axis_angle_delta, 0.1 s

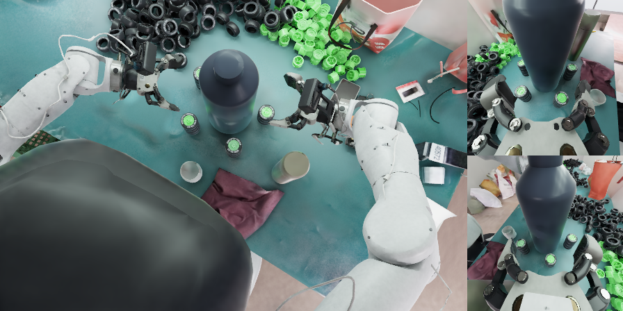R 473 -14 246, -19 96 -20, 98 19 0, 120. L 395 212 217, 44 -87 -25, -89 -45 0, 119. Camera 195 -55 1007, 13 8 -99, 50 -87 0

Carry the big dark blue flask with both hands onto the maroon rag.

right position: -0.5 0.8 -0.6; rotation: -0.53 -0.43 -0.73 0.8; gripper: 12.0
left position: 0.3 -0.5 -0.2; rotation: 0.04 0.49 -0.87 0.7; gripper: 12.0
